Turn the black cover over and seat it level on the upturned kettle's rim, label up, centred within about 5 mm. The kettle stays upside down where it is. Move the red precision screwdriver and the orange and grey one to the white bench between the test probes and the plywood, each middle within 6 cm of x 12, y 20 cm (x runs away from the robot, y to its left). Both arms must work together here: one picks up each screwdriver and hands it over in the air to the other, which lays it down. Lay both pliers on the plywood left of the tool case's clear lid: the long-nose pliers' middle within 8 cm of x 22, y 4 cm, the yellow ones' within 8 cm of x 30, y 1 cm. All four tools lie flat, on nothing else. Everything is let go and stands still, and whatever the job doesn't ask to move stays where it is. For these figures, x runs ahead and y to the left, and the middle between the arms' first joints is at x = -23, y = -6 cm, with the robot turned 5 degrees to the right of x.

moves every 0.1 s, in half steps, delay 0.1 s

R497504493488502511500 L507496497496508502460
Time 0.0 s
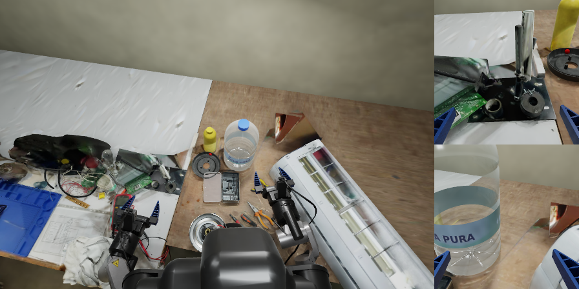C561 R556743352481524595598501520102e587736222 L424750321520527594598500479102e440735198

R495508485476506522500 L514492497493514507460
R495498485475508524500 L514486497492516509460e428472489
R494498487476510525500 L514486497492518509474e423468490
R493498488477510523500 L519490493492520509487
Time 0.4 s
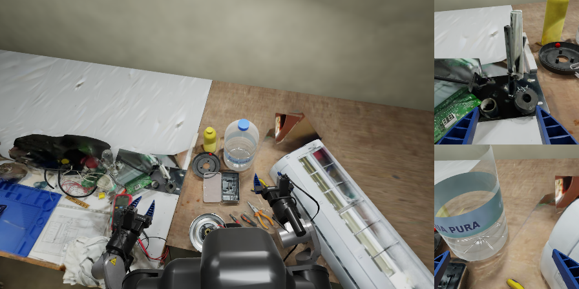C561 R555745349481537591597519513102e587737224 L426748321527533590595503470050e433733197

R492500487476510522500e503506535 L518488495492518509500
R494498487476512522500e504504541 L516486498493518507500
R494498487475512520500 L516486498493518507500
R494498487474514521500 L514488497493518507500
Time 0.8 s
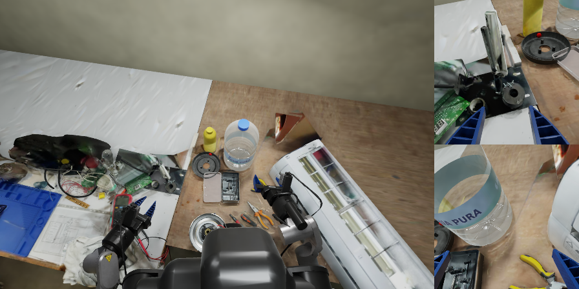C561 R553747345481554582592538497102e586739233 L430746319538541583590505456043e421728199

R492496490476516522500 L515486495493518507500
R493498488477518521500e503500550 L514486497493518507500
R492500487477518521500e512494551 L516486498493520507500
R494502487476516515500 L514488497494520506500
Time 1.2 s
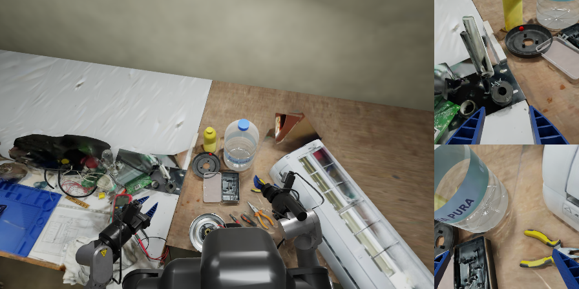C561 R552749341481566573583550476102e583740243 L433743318547548574582507444043e412725203

R493502488476518515500 L514488497496518507500
R490500489476520518500 L514488497496518507500
R492502487475520517500e518484553 L516486498494520506500
R493502488475522517500e530478553 L514486497494520506500
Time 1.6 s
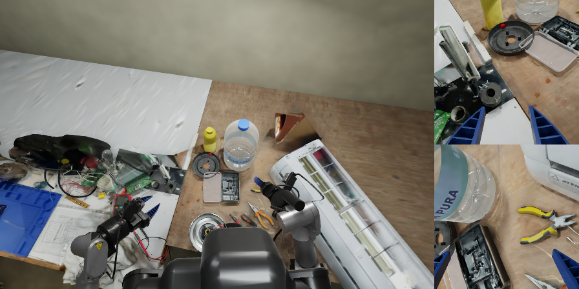C561 R550750337482577561570554453102e584738253 L436741317555553565573507432043e404721209

R500504488475520510500 L514486497495520504500
R494506487475522510500 L514488497495520504500
R497506486475522510500 L516488498495520504500
R500506486476522508500 L517488497497520505500
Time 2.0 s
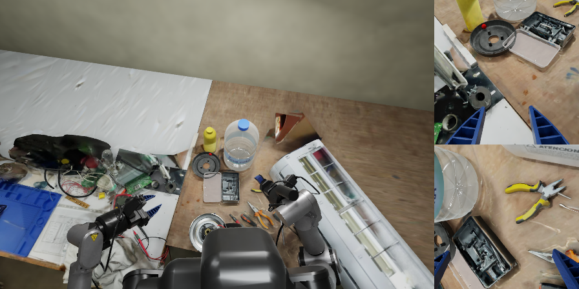C561 R549751334483586547555548432102e593730263 L439739316562557554563506422043e398716216

R502506487475524505500e551440546 L515488495497520505500e465460527
R500506486475524505500e543442545 L515488495495520504500e464454529
R500504488476524504500 L515490495493520503500
R499504487476526504500 L515490495495520504500
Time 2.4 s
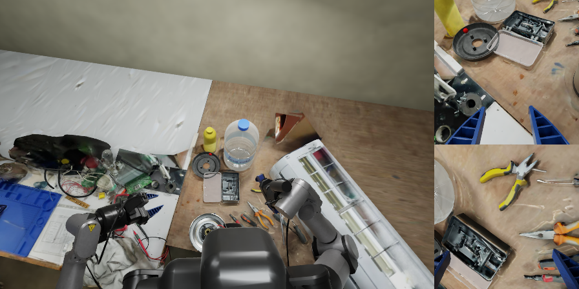C561 R548753330485593533538536415102e602720272 L443736315567561543550505414043e392710222

R497506486476526504500e516456537 L515488495496520502500
R499506487476526501500e513454535 L517488497496520502500e474454533
R500506488476528501500 L517488497496520502500e473444535
R498504489478524500500 L513492494496520502500
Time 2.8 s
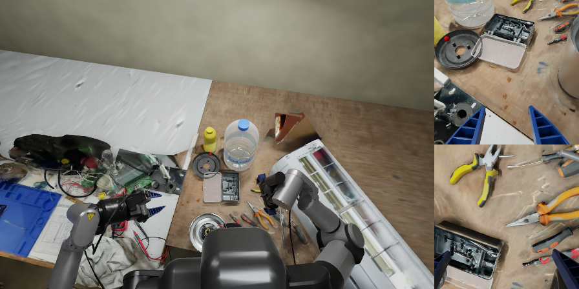C561 R547754326488598518517519403102e604712279 L446734314571563531537503407043e388704230

R495504490481520500500e502470525 L509492497496516502500
R500504493487518498500e506470520 L508492498497512501500
R502504494488516497500 L509492497497512501500e489460521
R498504492485516497500 L509494497497512501500e486454522
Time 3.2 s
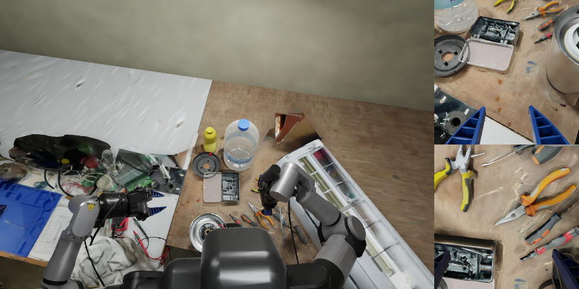C561 R547755324491599507504508400102e604708283 L448732314574564522527501404043e385699235

R494502491486516500500e500476519 L507496497497512501500
R496502495491512499500e507468514 L507496497497510501500
R504500501497506498500 L504496501e496482509
Le496484502
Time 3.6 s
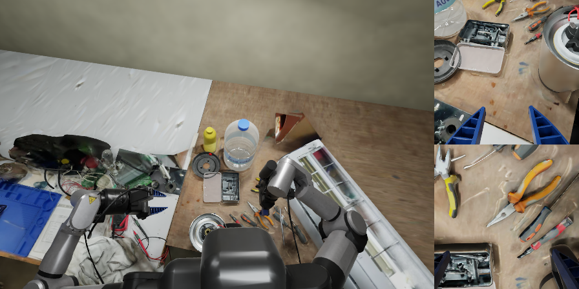C561 R546756322491600501495500400102e603705285 L449731313575564516521500402043e384694238

hold
hold
hold
R498516482502516501460
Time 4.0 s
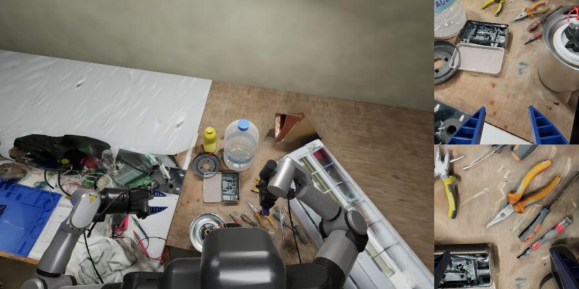C561 R546756322491600500495500400102e605705284 L449731313575565516521500402043e384692239

R494532462504532505460
R493538448503534507460e540506454
R495538446503536507462e541494455
R500536450501532506475
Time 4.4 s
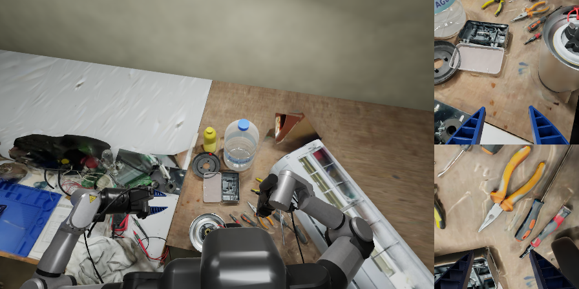C561 R544762315488599507467503405040e609707278 L449731313575565516521500402043e384692239

R496532455500524507491
R497524465501520506500
R500514478499510502500e517486489
R499510483499508502500e515480495
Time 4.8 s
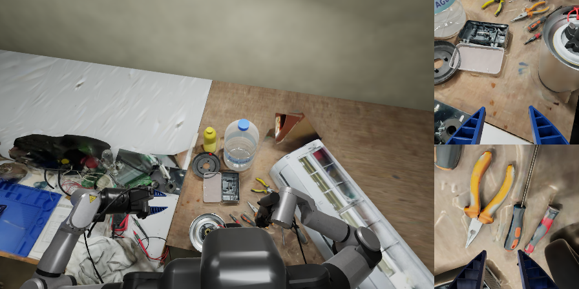C561 R543767307485598509454501411031e613708271 L449731313575565516521500402043e384692239

R502510487502512501500
R496512481501510503500
R497512483501508503500
R498510484501508503500
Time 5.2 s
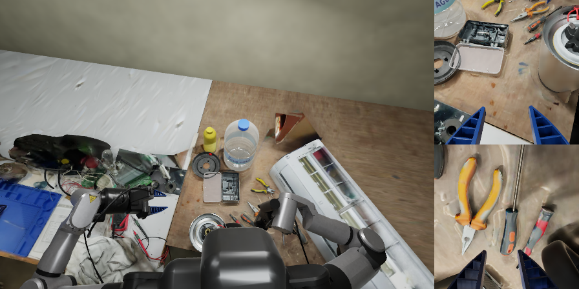C561 R543769305484598512447501415031e615707269 L449731313575565516521500402043e384692239

R497510483499508502500
R498510484499508502500e507496493
R496508488e507494493
R502504494
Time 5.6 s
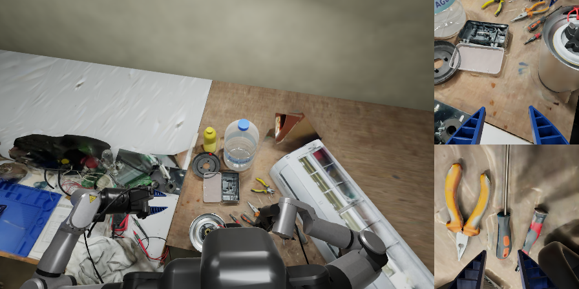C561 R543771303484598512442500418031e616707267 L449731313575565516521500402043e384692239

hold
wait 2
R496526499499502502500
R492548502500504500500
R492552497
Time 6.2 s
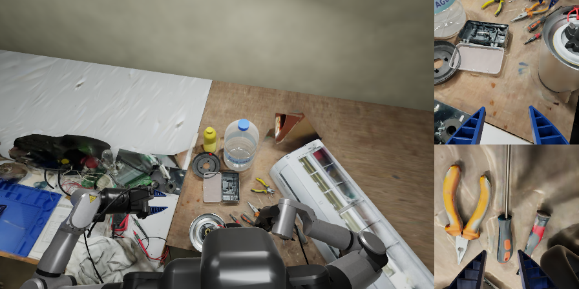C561 R543776304484598513441501419031e615709266 L449731313575565516521500402043e384692239

R491540496499502502500
R494532498
R495528497
R496522499
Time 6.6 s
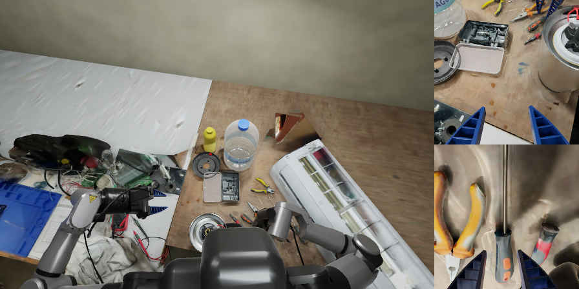C561 R542783304484598513440501420031e614713264 L449731313575565516521500402043e384692239

R496518499
R494516501
R496516499
R496516499
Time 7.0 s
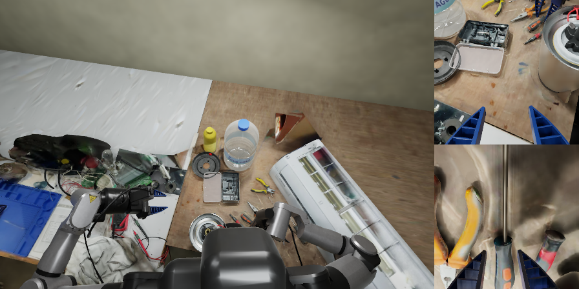C561 R541786304484598513440501420031e613714264 L449731313575565516521500402043e384692239

R496514499
R496508499
hold
hold
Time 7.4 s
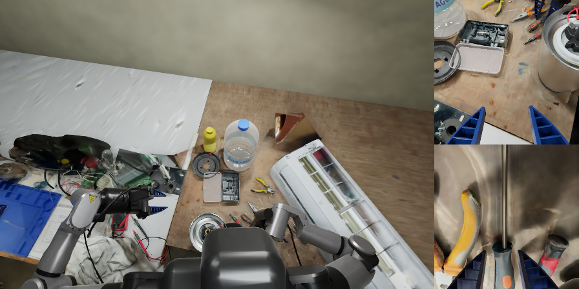C561 R541787304484598513440501420031e612715264 L449731313575565516521500402043e384692239

hold
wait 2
R500500500500500500469
R500500500500500500469
R500500500500500500481
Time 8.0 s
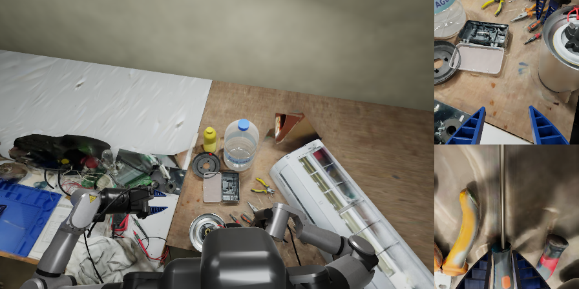C561 R540787304483598513440500420020e612715264 L449731313575565516521500402043e384692239

R500500500500500500481
R500500500500500500481
R498470503
R495440508498498499490
R496440517
R483454537503488499490 Le495480497
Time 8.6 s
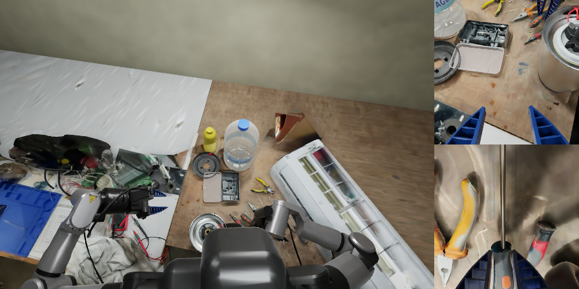C561 R539780305484598511441499419020e611713269 L449731313575565516521500402043e384691239

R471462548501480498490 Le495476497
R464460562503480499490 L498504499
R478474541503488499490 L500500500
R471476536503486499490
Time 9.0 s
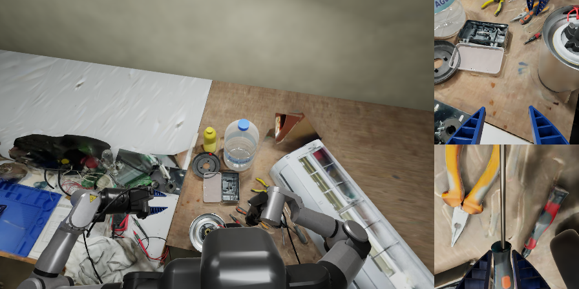C561 R534773313483598510452500412012e605711278 L449731313575565516521500402043e383689239

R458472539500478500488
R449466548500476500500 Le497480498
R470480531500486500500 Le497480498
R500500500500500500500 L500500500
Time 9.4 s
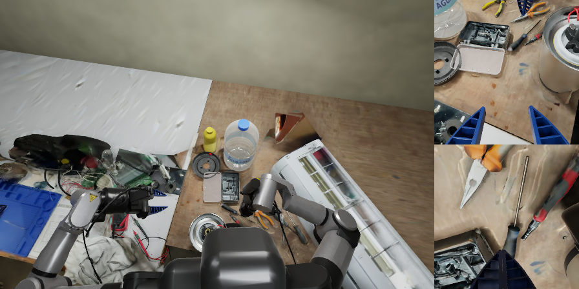C561 R526768320482598507465500406000e599709286 L449731313575565516521500402043e383688239

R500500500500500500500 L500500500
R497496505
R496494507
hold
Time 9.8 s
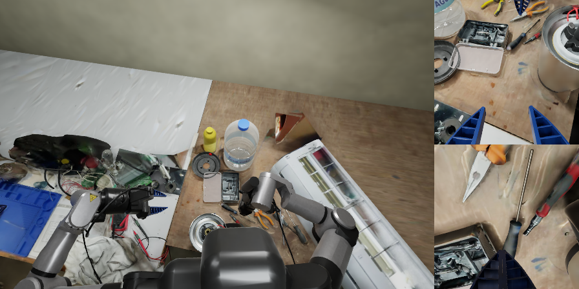C561 R526768320482598507465500406000e599709286 L449731313575565516521500402043e383687239

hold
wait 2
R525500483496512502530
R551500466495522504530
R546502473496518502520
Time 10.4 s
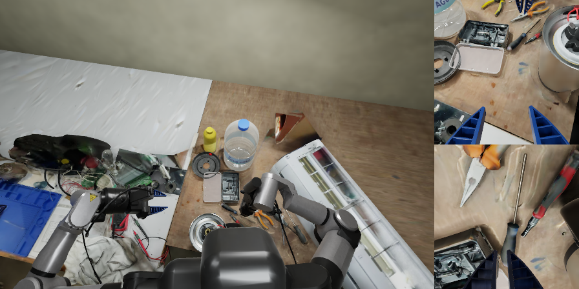C561 R531768317481598506458497409027e602709283 L449731313575565516521500402043e383687239

R537502465495520504500
R539502451494528506500
R529504464496516502500e536486466
R516504460496514502500e529488471
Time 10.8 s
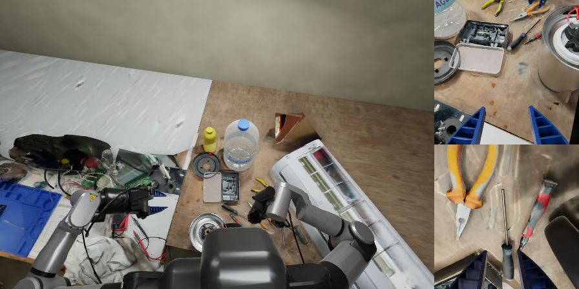C561 R537769310479598506446493416029e611708274 L449731313575565516521500402043e383687239

R513504451495520504500
R513506451495516504500
R506504461496512502500
R502504468497512501500
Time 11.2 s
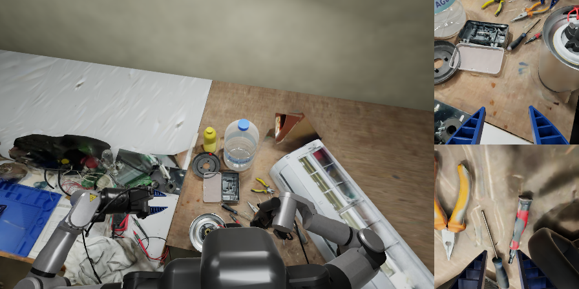C561 R539770301477597505436489424029e615707268 L449731313575565516521500402043e383687239

R501504472499510502500
R504504476499506502500
R503502481497506501500
R501502484
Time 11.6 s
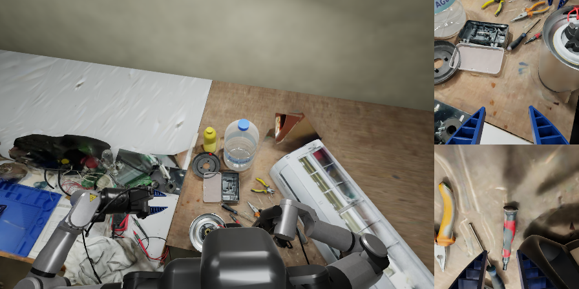C561 R539770296476597505432487428029e616708265 L449731313575565516521500402043e383687239

R502502487500504500500
R501502484499506502500
R502502482
R502500489
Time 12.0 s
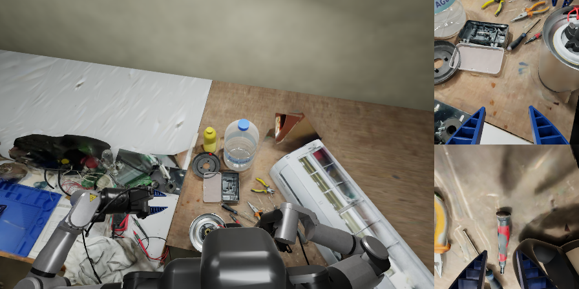C561 R539771293476597505430486430029e617708263 L449731313575565516521500402043e383687239

hold
hold
hold
R495526504
R488548504
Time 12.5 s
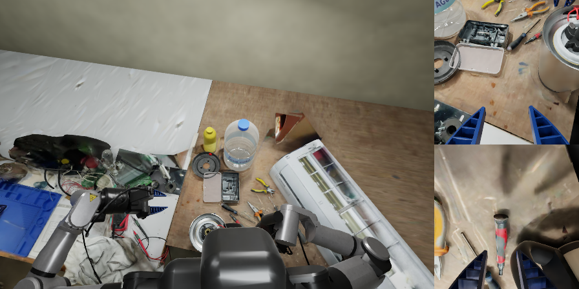C561 R539772294476597507429487430029e617709262 L449731313575565516521500402043e383687239

R485550497
R488540497
R489534498
R491528496
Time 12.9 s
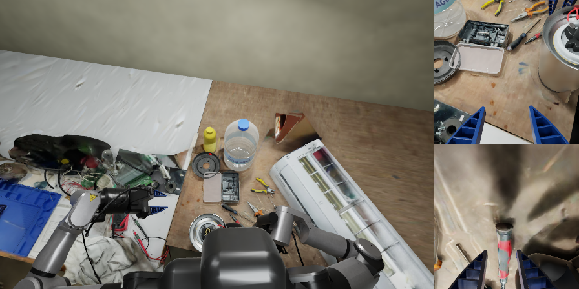C561 R536781294476597506429487431029e614714261 L449731313575565516521500402043e383687239

R492522497
R497512498
R497510498
R496512499
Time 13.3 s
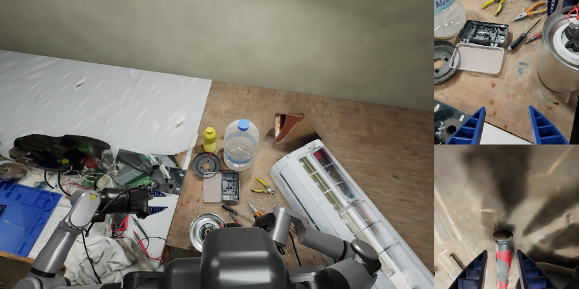C561 R536784294476597506429486431029e613715261 L449731313575565516521500402043e383687239

R494516498
R494516498
R495514497
R497508498
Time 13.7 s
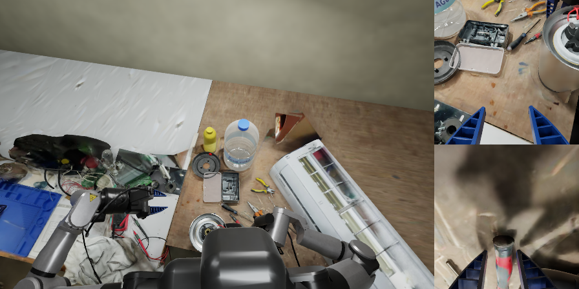C561 R535787294476597506429487431029e612717260 L449731313575565516521500402043e383687239

R498504499
hold
hold
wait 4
R498500499500498500471
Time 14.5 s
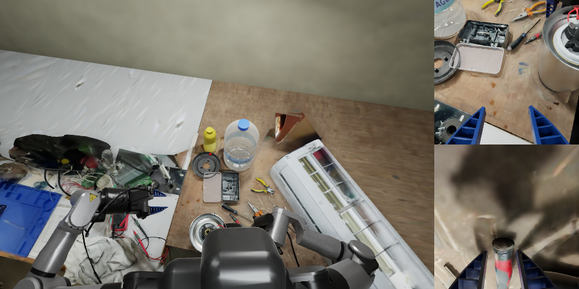C561 R535787294476597505429486431029e612717260 L449731313575565516521500402043e383687239

R498500499500498500471
R500500500500500500482
R500500500500500500482
R500500500500500500482
R518476498
R538452496
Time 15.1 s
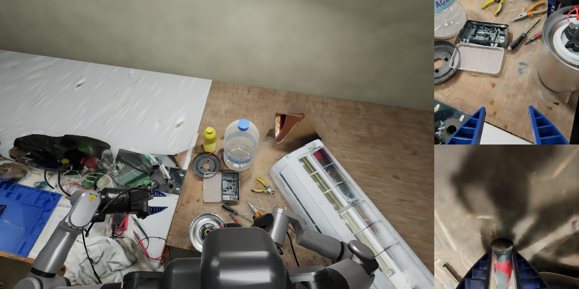C561 R535785293475597504430485430019e613715260 L449731313575565516521500402043e383687239

R539456502501498498490
R512466529504488498490
R491466554505478496490
R484464568507478497490
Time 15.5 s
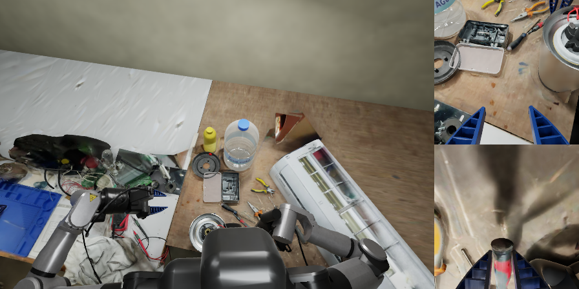C561 R539778296476597503435486426019e616710263 L449731313575565516521500402042e383687239

R475468567507478500490
R471474567506478499490 Le498486499
R469476566504478498490e454506559 Le498486499
R479484543504486498490e470504535
